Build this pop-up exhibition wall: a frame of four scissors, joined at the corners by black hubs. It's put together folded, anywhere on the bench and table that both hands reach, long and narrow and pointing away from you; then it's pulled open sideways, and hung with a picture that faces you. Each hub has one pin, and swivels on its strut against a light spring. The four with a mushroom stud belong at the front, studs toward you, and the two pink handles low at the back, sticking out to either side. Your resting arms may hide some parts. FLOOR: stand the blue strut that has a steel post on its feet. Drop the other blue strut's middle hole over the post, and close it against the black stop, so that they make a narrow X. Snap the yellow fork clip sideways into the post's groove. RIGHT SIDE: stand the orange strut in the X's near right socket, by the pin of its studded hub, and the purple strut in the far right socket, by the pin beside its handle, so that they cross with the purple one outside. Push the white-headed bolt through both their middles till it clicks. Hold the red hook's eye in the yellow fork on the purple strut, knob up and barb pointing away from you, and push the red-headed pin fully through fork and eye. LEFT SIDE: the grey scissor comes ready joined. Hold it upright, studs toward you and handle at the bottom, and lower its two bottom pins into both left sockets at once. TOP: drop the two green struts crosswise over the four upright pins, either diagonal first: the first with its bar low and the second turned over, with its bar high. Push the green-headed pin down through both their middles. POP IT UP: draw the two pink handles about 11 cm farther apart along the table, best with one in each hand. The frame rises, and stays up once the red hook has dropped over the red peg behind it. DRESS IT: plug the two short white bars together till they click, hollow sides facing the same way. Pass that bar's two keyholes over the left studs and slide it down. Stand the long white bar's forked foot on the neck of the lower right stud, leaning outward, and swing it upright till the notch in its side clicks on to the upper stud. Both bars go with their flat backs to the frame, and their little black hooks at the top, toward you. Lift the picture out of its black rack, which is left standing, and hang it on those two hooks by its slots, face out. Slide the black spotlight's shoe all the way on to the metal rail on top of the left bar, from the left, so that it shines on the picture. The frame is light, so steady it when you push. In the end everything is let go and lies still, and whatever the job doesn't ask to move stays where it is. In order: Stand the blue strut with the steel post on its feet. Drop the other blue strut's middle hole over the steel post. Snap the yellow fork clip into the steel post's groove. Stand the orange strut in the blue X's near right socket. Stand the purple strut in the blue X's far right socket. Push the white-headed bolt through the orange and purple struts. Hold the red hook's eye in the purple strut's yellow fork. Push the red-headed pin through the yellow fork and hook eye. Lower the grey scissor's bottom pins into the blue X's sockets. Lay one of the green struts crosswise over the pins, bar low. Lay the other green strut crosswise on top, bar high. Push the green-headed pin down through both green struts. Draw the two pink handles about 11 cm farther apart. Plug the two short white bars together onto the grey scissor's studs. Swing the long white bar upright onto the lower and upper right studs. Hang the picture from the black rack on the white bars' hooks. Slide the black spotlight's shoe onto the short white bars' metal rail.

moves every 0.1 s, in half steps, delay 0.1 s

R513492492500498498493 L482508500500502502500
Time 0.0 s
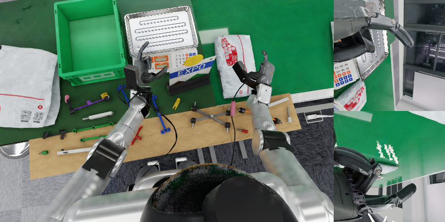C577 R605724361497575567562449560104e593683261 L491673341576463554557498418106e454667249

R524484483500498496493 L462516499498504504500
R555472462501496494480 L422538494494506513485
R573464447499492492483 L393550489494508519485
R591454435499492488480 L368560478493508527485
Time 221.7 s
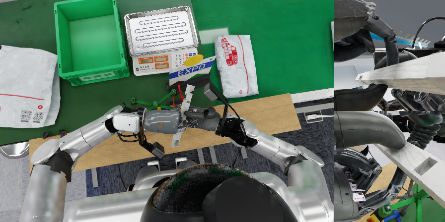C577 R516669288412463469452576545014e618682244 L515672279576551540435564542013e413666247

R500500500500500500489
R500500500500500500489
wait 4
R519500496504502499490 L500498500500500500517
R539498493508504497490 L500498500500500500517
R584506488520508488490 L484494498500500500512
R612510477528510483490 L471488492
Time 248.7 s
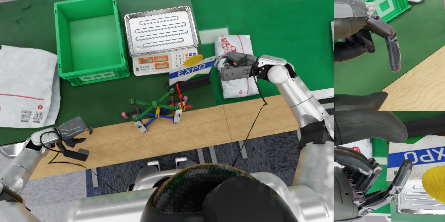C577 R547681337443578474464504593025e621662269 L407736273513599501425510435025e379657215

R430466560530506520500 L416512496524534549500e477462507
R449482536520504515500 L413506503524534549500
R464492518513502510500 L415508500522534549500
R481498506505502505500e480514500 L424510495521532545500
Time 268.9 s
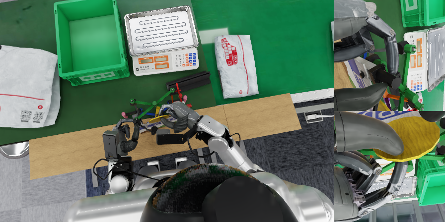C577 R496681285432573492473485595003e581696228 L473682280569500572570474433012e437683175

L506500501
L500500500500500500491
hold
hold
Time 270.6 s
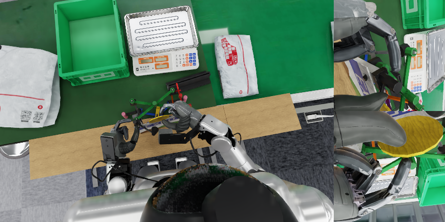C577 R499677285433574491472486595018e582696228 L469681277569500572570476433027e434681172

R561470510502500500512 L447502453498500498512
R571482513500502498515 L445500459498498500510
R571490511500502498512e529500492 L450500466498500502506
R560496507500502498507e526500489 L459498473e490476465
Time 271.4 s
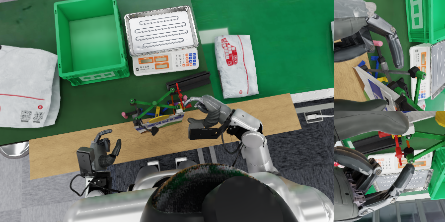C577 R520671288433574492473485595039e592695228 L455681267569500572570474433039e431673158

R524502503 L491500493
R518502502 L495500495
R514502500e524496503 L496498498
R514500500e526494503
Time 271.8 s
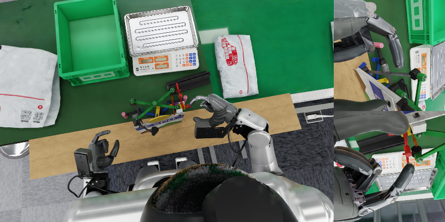C577 R525671289433574492473485595039e595695228 L453681266569500572570474433039e430672158

R514502502 Le511498495
R514500504 Le513498496
R514500502
R510500501
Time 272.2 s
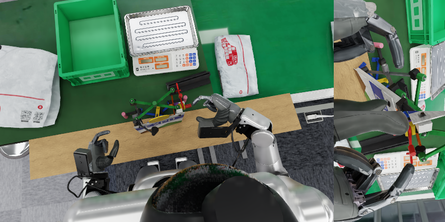C577 R527671289433574492473486595039e598694228 L453680266569500572570474433040e431672157

R506502501
hold
hold
hold
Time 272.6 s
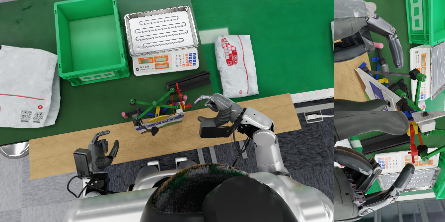C577 R528670289433574492473485595039e599694228 L453680266569500572570474433040e431672157

hold
hold
hold
hold
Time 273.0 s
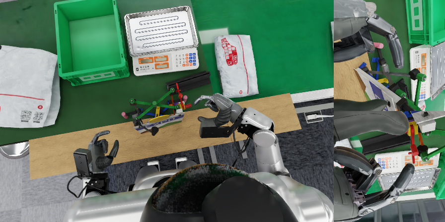C577 R528671289433574492473486595040e599694228 L453680266569500572570474433040e431672157

hold
hold
hold
hold
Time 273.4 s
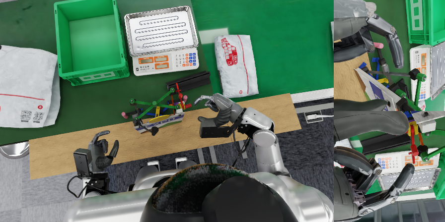C577 R528671289433574492473486595040e599694228 L453680266569500572570474433040e431672157

hold
hold
hold
hold
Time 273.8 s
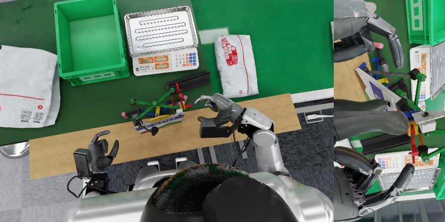C577 R528671289433574492473486595040e599694228 L453680266569500572570474433040e431672157

done
